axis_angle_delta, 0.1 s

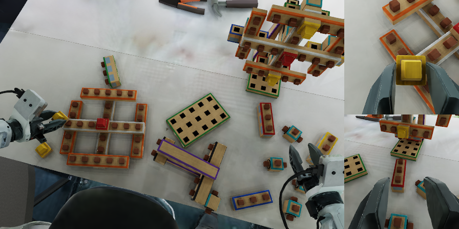R 296 -278 142, 90 29 -32, 30 -95 -1, 39. L 254 314 72, 63 -33 -71, -45 -90 1, 31. Camera 90 -33 687, 37 9 -92, 24 -97 0

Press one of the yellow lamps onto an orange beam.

right position: 0.0 0.0 0.0; gripper: 3.9
left position: -1.0 -2.6 2.9; rotation: 0.11 -0.50 -0.86 14.0; gripper: 0.0
